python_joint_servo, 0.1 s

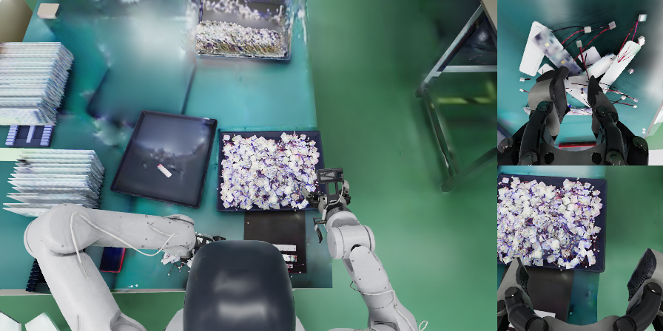R joints -68 -49 84 -135 -55 26 79, 461 -244 222, 82 12 -56, 14 -99 -2, 121. L joints -35 -60 57 -121 15 -13 -39, 288 176 21, 0 0 -100, -99 16 0, 20. Camera 79 -21 1220, 41 1 -91, 2 -100 0
right.servo_j([-1.187, -0.857, 1.463, -2.354, -0.963, 0.456, 1.373])
right.gripper.move(0.121)
left.servo_j([-0.617, -1.053, 0.987, -2.118, 0.267, -0.228, -0.684])
left.gripper.move(0.020)

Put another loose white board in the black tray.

left.servo_j([-0.626, -1.050, 0.986, -2.122, 0.261, -0.232, -0.686])
left.gripper.move(0.013)
